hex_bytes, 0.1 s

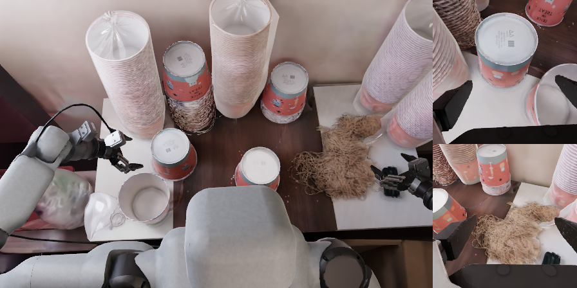R 472 1043 360, -33 59 74, 92 3 38, 100. L -268 1145 423, 58 79 19, 43 -9 -90, 100. Camera 1333, -1 93 37, 100 1 0

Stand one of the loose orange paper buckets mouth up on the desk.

8008008008008008000007E08707BF78876E835000
